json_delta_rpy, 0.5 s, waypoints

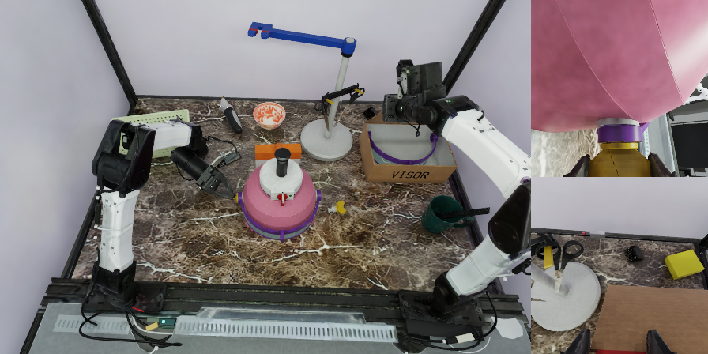R 465 -291 250, 77 2 -64, 4 -100 2, 43. L 258 147 96, -51 -80 -32, -49 -3 87, 41. Camera -198 36 863, 56 2 -83, 4 -100 0

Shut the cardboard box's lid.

{"right": {"position": {"x": 2.4, "y": -0.4, "z": 4.9}, "rotation": {"roll": 1.0, "pitch": -3.1, "yaw": -1.8}, "grip": 0.45}, "left": {"position": {"x": 0.0, "y": 0.0, "z": -0.1}, "grip": 0.34}}
